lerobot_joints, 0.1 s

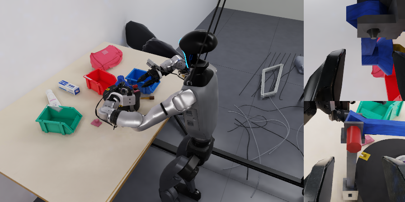R joints -44 -39 8 -40 64 64 8, 268 21 184, 43 86 -26, 90 -44 2, 40. L joints -60 50 -23 44 40 -81 7, 327 85 181, 27 -96 -4, 2 5 -100, 41. Camera -285 827 881, 40 -66 -64, -85 -52 0
{"right_j1.pos": -43.8, "right_j2.pos": -38.8, "right_j3.pos": 8.1, "right_j4.pos": -39.6, "right_j5.pos": 64.1, "right_j6.pos": 63.8, "right_j7.pos": 7.7, "right_grip.pos": 49, "left_j1.pos": -59.6, "left_j2.pos": 50.3, "left_j3.pos": -23.4, "left_j4.pos": 44.1, "left_j5.pos": 40.5, "left_j6.pos": -80.7, "left_j7.pos": 7.1, "left_grip.pos": 50}

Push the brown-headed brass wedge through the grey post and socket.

{"right_j1.pos": -26.6, "right_j2.pos": -42.2, "right_j3.pos": 5.1, "right_j4.pos": -45.0, "right_j5.pos": 56.1, "right_j6.pos": 55.6, "right_j7.pos": 9.8, "right_grip.pos": 51, "left_j1.pos": -55.2, "left_j2.pos": 58.5, "left_j3.pos": -20.5, "left_j4.pos": 35.7, "left_j5.pos": 44.5, "left_j6.pos": -77.4, "left_j7.pos": 4.6, "left_grip.pos": 51}
